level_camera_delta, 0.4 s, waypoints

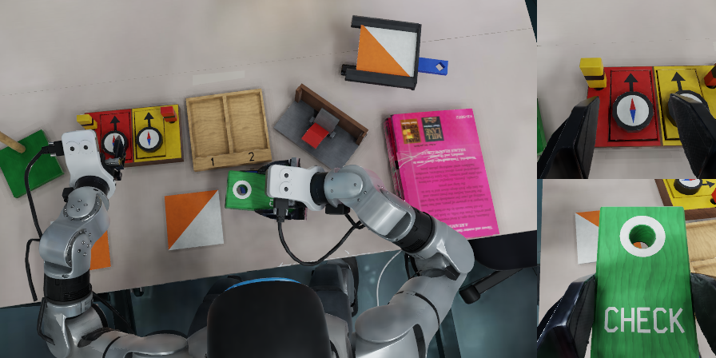R -11 808 165, -80 59 9, 7 -6 100, 60. L -278 815 254, -9 54 84, 99 0 11, 50. Camera 921, 0 97 23, 100 0 0

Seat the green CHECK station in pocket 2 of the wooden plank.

R464487593500551523486 L500500500500500500499
